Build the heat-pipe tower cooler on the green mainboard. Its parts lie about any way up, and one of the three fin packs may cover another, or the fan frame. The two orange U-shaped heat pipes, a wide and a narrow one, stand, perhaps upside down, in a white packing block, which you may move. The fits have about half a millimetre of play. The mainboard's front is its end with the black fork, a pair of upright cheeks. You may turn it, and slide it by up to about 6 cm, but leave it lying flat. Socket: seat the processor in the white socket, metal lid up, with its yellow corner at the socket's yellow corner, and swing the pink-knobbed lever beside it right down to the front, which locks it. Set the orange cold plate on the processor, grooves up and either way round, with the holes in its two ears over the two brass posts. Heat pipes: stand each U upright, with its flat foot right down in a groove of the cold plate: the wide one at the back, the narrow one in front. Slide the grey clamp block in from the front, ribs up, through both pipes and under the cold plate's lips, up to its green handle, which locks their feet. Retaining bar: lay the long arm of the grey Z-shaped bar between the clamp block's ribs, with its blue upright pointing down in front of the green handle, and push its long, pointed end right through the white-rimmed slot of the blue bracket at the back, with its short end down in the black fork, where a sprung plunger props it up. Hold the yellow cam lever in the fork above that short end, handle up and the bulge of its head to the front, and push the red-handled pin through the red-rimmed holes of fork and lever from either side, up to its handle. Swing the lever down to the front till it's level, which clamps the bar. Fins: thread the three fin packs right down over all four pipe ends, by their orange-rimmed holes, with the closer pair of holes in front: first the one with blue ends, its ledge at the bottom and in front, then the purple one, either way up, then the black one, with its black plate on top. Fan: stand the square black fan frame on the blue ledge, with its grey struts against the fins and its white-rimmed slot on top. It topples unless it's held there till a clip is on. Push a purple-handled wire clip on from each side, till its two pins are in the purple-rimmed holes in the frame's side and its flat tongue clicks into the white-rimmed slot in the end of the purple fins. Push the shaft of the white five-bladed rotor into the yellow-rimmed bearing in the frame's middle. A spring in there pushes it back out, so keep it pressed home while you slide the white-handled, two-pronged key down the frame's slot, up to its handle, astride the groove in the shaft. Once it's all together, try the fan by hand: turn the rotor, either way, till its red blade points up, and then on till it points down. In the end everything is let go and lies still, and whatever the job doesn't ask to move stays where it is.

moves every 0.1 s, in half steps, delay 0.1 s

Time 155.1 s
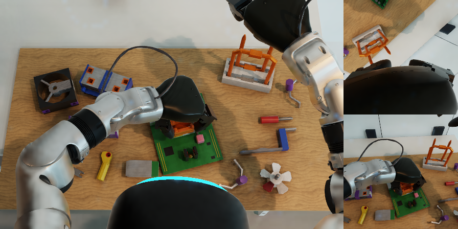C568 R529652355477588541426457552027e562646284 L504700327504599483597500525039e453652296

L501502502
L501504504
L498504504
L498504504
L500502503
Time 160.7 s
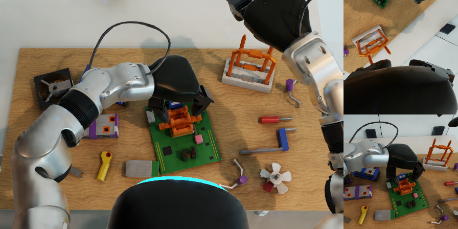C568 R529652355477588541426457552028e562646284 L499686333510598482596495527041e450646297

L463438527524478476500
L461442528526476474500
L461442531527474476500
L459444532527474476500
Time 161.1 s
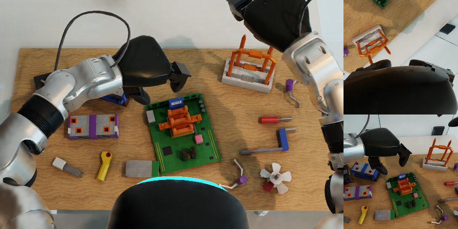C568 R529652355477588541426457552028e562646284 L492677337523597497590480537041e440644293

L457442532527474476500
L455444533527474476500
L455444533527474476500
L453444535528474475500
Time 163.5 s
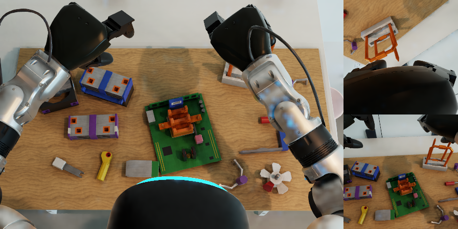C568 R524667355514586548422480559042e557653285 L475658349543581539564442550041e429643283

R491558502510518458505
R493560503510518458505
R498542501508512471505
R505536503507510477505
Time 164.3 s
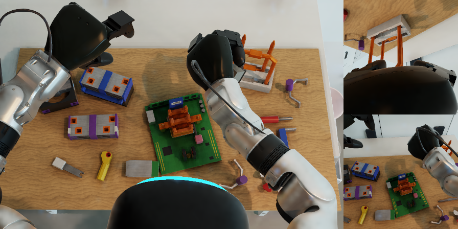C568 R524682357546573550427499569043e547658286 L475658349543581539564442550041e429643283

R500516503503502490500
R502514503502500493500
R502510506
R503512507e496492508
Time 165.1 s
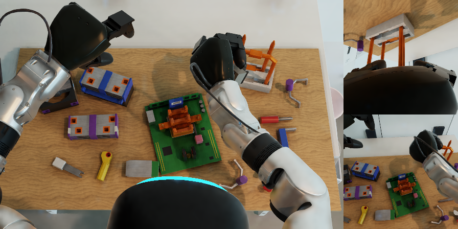C568 R526686359550571550428501570043e544658287 L475658349543581539564442550041e429643283

R494502499
R493500498
R492500499
R494498499
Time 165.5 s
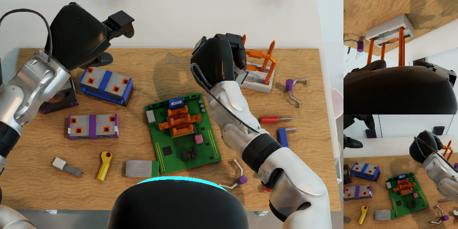C568 R525686359550571550428501569043e544658287 L475658349543581539564442550041e429643283

hold
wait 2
R502502503
R505506506
R507510509
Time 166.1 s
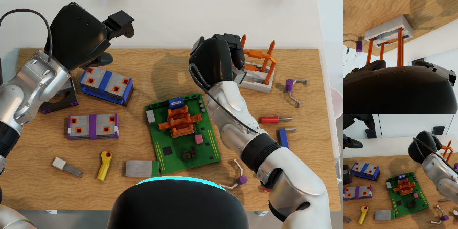C568 R525687359550570551428501569043e544658287 L475658349543581539564442550041e429643283

R510512510
R509512508
R509512508
R504510505498500501460
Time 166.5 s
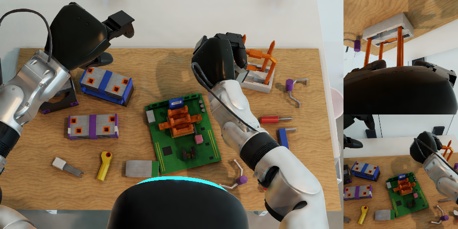C568 R527688361550569552427502569043e542658287 L475658349543581539564442550041e429643283

R504506502498500501460
R500504500498500501469
R499504498500500503485
hold
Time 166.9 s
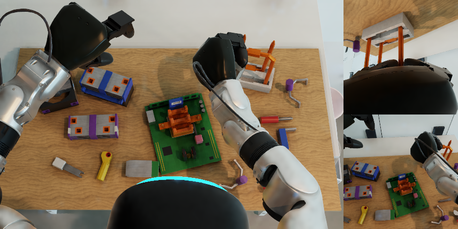C568 R527688361550569552427502569008e542658288 L475658349543581539564442550041e429643283

hold
hold
hold
hold
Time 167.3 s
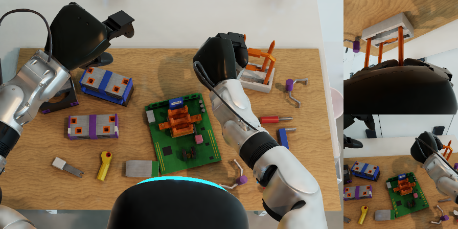C568 R527688361550570552428501569008e542658288 L475658349543581539564442550041e429643283

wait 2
R500498500
R500492500
R497486500
R498480501
R501472502
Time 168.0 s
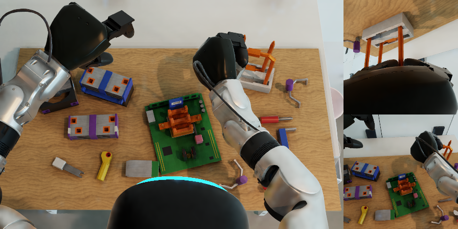C568 R527688361549571551428501569008e543658288 L475658349543581539564442550041e429643283

R501466502
R500462503
R498460504
R501470504
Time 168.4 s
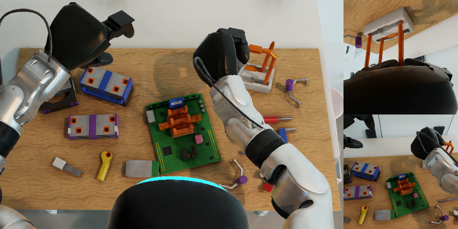C568 R527684361549571551427501569008e545656288 L475658349543581539564442550041e429643283

R502480503
R504486505
R505488503
R507488505
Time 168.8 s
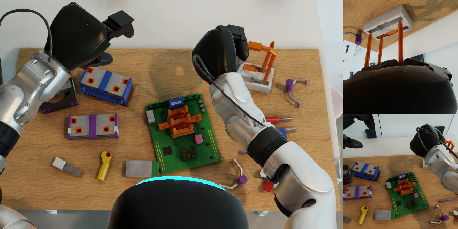C568 R526682361549571551427501568008e546656288 L475658349543581539564442550041e429643283

R507488505
R505492503
R501496502
hold
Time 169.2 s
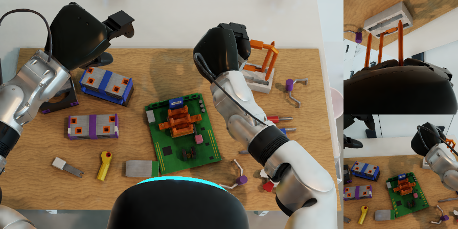C568 R527681361549571551428501569008e547655288 L475658349543581539564442550041e429643283

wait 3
R502486499500498500497
R502474496497498500497
R500462477488486507497
R496460460478474515497
R493462447472466520497
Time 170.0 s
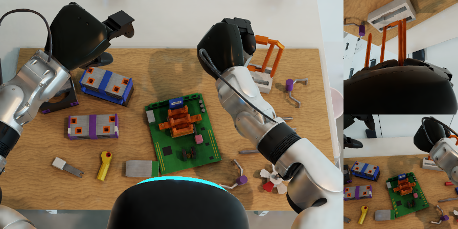C568 R529675360548572551425502566004e551652288 L475658349543581539564442550041e429643283

R482470443469462522500
R485474443469464525500
R488474443469466525500
R489474445468466528500
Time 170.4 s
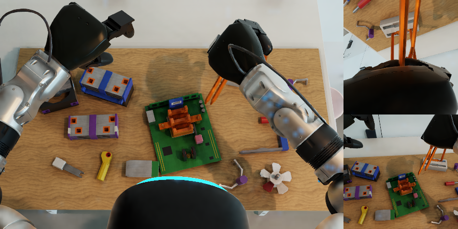C568 R529668350528585544412503548000e564645283 L475658349543581539564442550041e429643283

R489474445468468528500
R490474446471470531500
R489472448471470531500
R489474448471472534500
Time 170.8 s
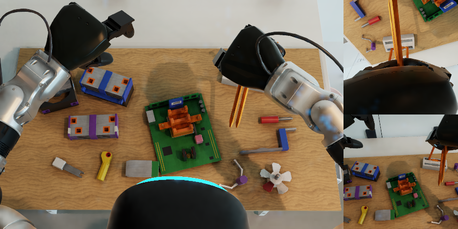C568 R529665341510594533406499534000e569641280 L475658349543581539564442550041e429643283

R490476449468474533500
R491478451466478535500
R491478453467480536500
R491480453467484536500
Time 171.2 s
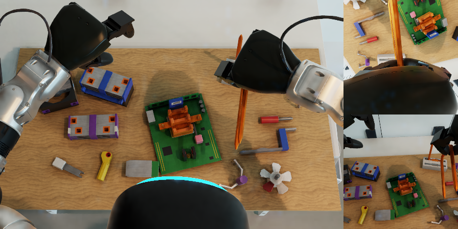C568 R527661332488598513403485519000e571638278 L475658349543581539564442550041e429643283

R489482455466488535500
R487486454465490536500
R488494456462492536500
R485500458459496535500
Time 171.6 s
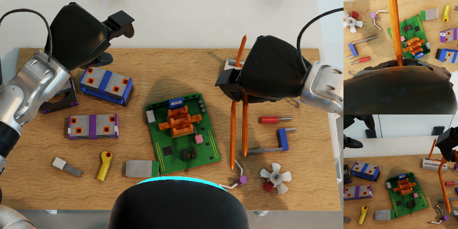C568 R525659324470595492405472516000e572638277 L475658349543581539564442550041e429643283

R482502461459500532500
R476510463458506531500
R473516466457508529500
R469524471456512525500
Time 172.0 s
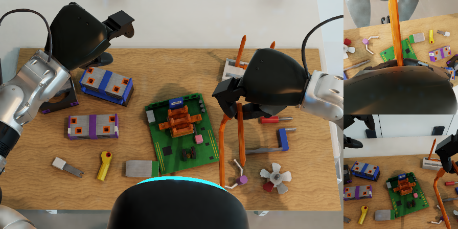C568 R521661317456585471411462526000e572640276 L475658349543581539564442550041e429643283

R466528476456514522500
R459538481455516518500
R460540486457518514500
R473530491469514509500
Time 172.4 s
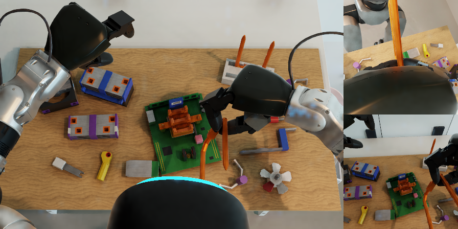C568 R515667314447573458416463540000e572643275 L475658349543581539564442550041e429643283

R479526496475512507500
R480524498479510506500
R482524499479510506500
R487522500481510505500
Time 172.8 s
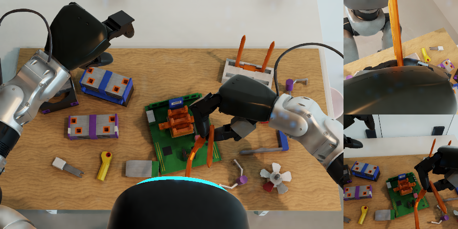C568 R511672313443566451420468550000e570647276 L475658349543581539564442550041e429643283

R487518500484508505500
R490516500485508504500
R494510499488506504500
R494510499488506504500
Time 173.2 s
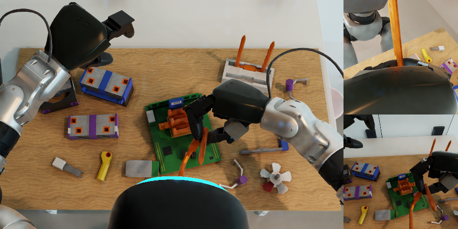C568 R509675313441563449421471555000e569648277 L475658349543581539564442550041e429643283

R492510499488506504500
R490512497488506504500
R494510499491506505500
R497504500494504505500
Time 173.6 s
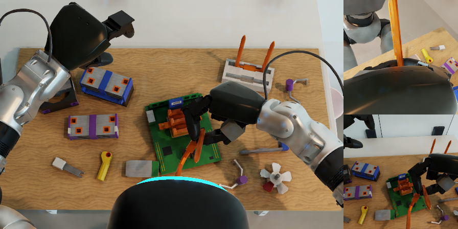C568 R508676313440561447422474557000e568649277 L475658349543581539564442550041e429643283

R499502498494504505500
R499500498495502504500
R499500498497502505500
R499500498497502505500
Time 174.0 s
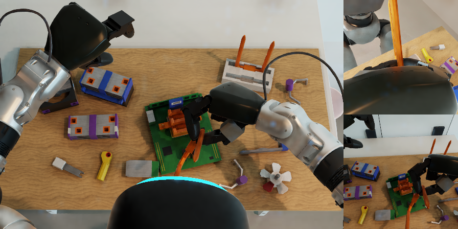C568 R508677313440560447423474558000e568649277 L475658349543581539564442550041e429643283

hold
hold
hold
hold
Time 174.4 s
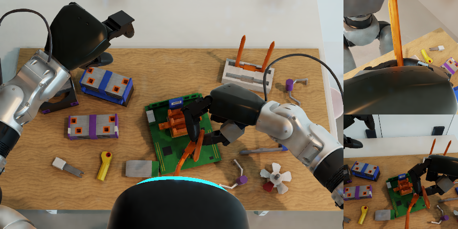C568 R508677313439558447424474559000e568650277 L475658349543581539564442550041e429643283

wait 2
R480488516502512499500
R464478532502520499500
R462478533500520497500
R468480531500520497500
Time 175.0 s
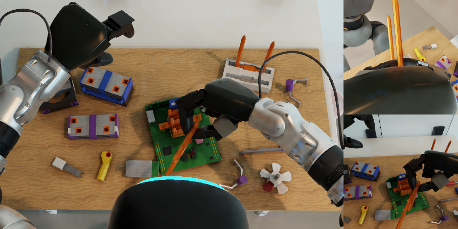C568 R503674317434558452429473565000e566650279 L475658349543581539564442550041e429643283

R473482527502518496500
R475484523503516498500
R481486521503512498500
R484488518503510498500
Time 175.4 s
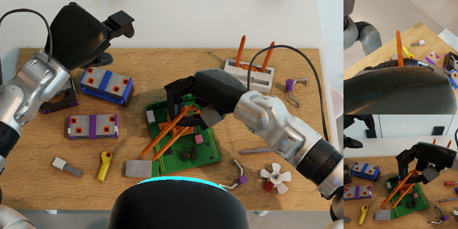C568 R499672321431559459435474571000e564650281 L475658349543581539564442550041e429643283

R486488514503508498500
R490492510502506499500
R490490510502506499500
R489490512503506498500
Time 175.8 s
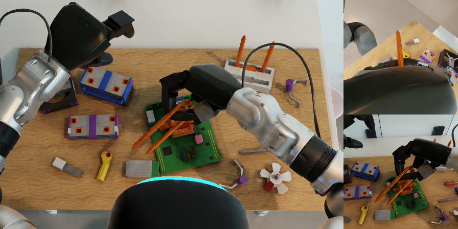C568 R496671323429559462439474575000e562649283 L475658349543581539564442550041e429643283

R489488512503506498500
R492492509
R495494507
R498494504
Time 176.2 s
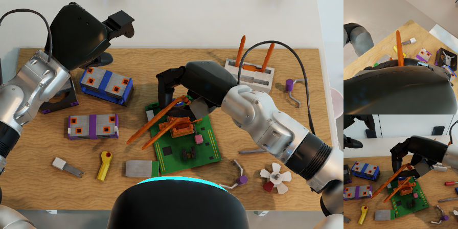C568 R495670324428560464440474576000e561649284 L475658349543581539564442550041e429643283

R500496503
R500496503
R500494503
R500496503
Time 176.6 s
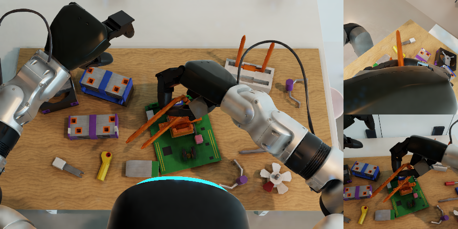C568 R495670325428560464441474576000e561649284 L475658349543581539564442550041e429643283

hold
hold
hold
L494500489500500500506
L487500480500500500506
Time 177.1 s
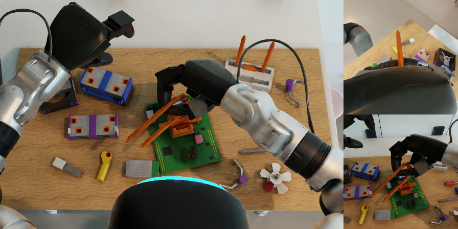C568 R495669325428560464441474576000e561649284 L475658349543582539564442551041e429643283

L480498472500502500505
L480492472502500499505
L483492472500502497505
L488490476
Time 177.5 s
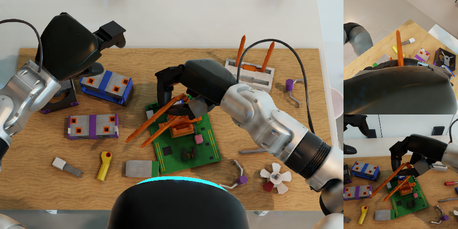C568 R495669325428560464440474576000e561649284 L471659343542583538565444551043e426641279

L489490483
L492494486
L493494488
L491496489
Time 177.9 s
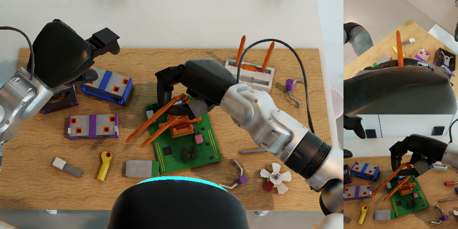C568 R495669325428560464440474576000e561649284 L469658341543582538565443550043e424640276

L490496487
L491496489
L494494492
L498494497
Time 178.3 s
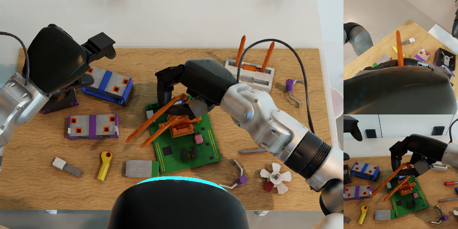C568 R495669325428560464440474576000e561649284 L468658339543582538565443550043e423639274

L497496500
hold
hold
hold
hold
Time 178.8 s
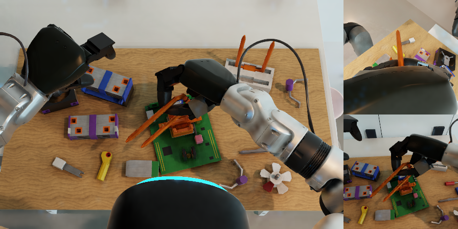C568 R495669325428560464440474576000e561649284 L468658339543582538565442550043e423639274

L500502497e499502498
L505512491495500494500e499508496
L515522478488504484500e499516493
L525530464480506475500e500524487
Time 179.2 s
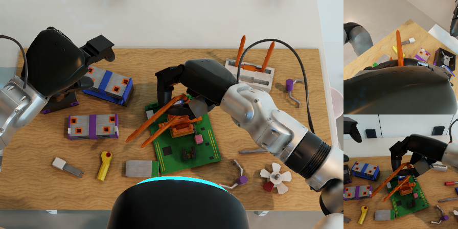C568 R495669325428560464440474576000e561649284 L468660337546582535563442552043e423640272

L534536453475510466500e501532482
L538536442471508457500e501538476
L539532433467506449500e502542468
L537524427465504443500e505544458
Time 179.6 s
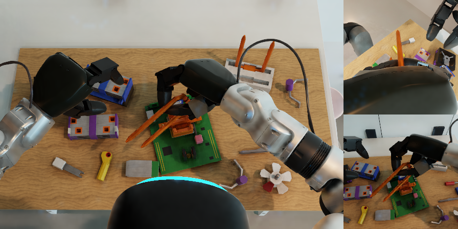C568 R495669325428560464440474576000e561649284 L472667329562575521552440560043e423645269

L532514428464500436500e506544449
L522504428465494433500e509540441
L512496432465488431500e512536432
L502488435467480429500e513530423
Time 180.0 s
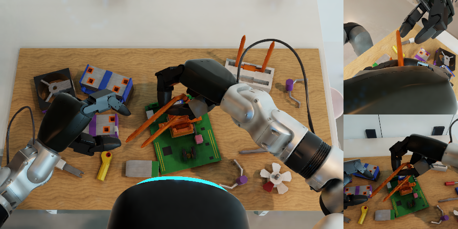C568 R495669325428560464440474576000e561649284 L475672316586550509527441576043e424652258

L489482442468474428500e518522419
L476478448471468431500e519512415
L463476453475462433500e524504414
L451478455477458439500e527496415
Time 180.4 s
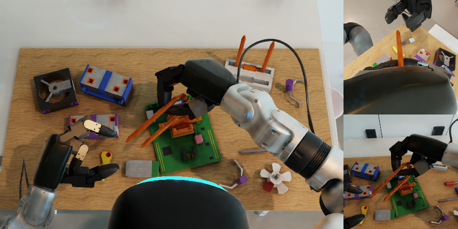C568 R495669325428560464440474576000e561649284 L470671305597511524483458589043e428656242

L444480458480454447500e529488418
L441482458484454454500e531480424
L441484458486454460500e530476432
L442486459488458466500e529472441
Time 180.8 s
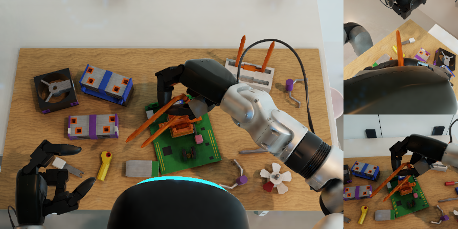C568 R495669325428560464440474576000e561649284 L460669299587491549451475583043e432654230

L449488462490462472500e527472450
L458490467491468479500e524476460
L472494471493476485500e519480469
L485496478496486488500e512486480
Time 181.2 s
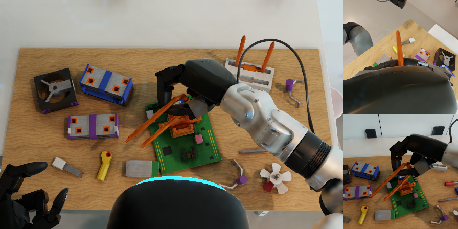C568 R495669325428560464440474576000e561649284 L449668293570483570428489569043e436649221

L497498487498494491500e507492489
L505500491498498494500
L508502491
L509502493
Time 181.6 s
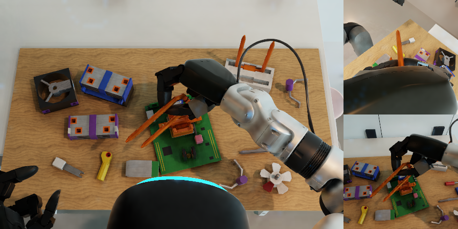C568 R495669325428560464440474576000e561649284 L447667292567482572426490567043e437648220

L509502493
L509502493
L509504493
L506504495
